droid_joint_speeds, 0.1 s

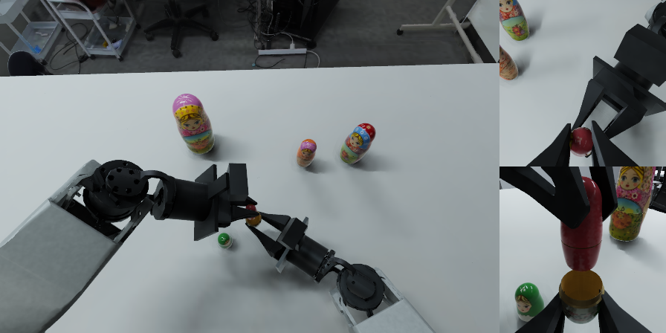R joints 24 -19 19 104 -2 8 30, 373 -5 69, 58 80 -15, 81 -58 2, 26. L joints -3 32 -28 -116 -6 29 59, 376 0 144, 5 -79 -61, -100 -7 1, 17. Camera 254 -10 559, 44 3 -90, -1 -100 -3

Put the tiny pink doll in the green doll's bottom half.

[0.00, 0.00, 0.00, 0.00, 0.00, 0.00, 0.00, 0.82, -0.01, 0.00, 0.00, 0.00, 0.00, -0.01, 0.00, 0.98]
